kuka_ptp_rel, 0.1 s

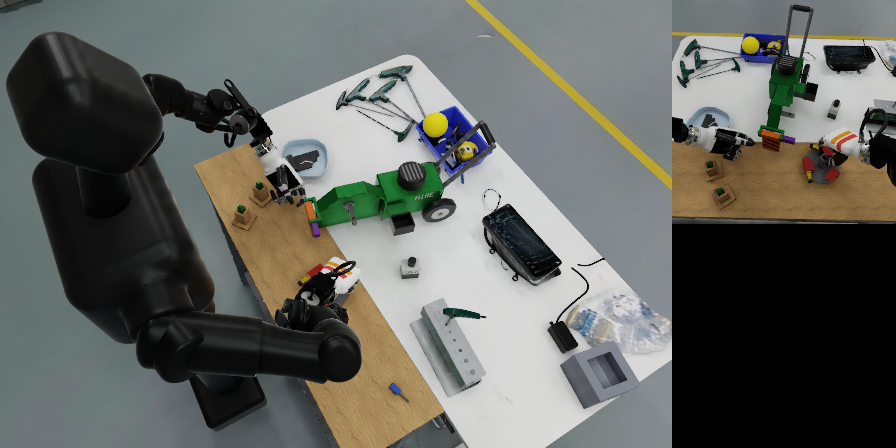R joints 66 -24 -28 95 -83 -27 -32, 335 -87 62, -20 46 -87, 92 39 0, 23, tips -40 128 184, -44 174 203, -47 126 145, -65 132 133, -87 137 128. L joints -43 27 -10 -44 12 -43 11, 359 127 102, -10 -99 10, 56 -14 -82, 18, tips 36 111 196, 39 165 208, 41 119 149, 61 124 139, 84 127 136. Camera 92 -569 1270, 24 44 -86, 87 -49 0

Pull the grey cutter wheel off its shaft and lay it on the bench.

R: PTP_REL {A1 -1.63, A2 -0.09, A3 1.54, A4 -0.62, A5 -1.48, A6 0.99, A7 -0.20}
R: GRIP(0.0)
L: GRIP(22.0)
